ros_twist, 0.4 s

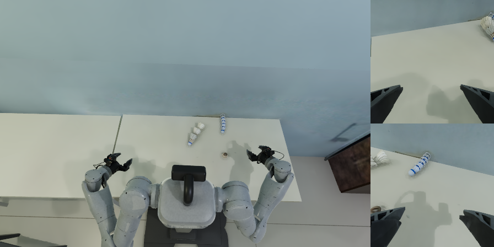R 362 -415 133, 76 28 -58, 36 -93 2, 79. L 273 382 112, 75 -34 -56, -39 -92 4, 79. Camera -156 17 1245, 52 1 -85, 5 -100 2

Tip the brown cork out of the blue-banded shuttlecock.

right_twist: {linear: {x: 0.000, y: 0.000, z: 0.000}, angular: {x: 0.00, y: 0.00, z: 0.00}}
right_gripper: {position: 0.079}
left_twist: {linear: {x: 0.168, y: -0.137, z: -0.022}, angular: {x: -0.18, y: -0.20, z: 0.00}}
left_gripper: {position: 0.079}
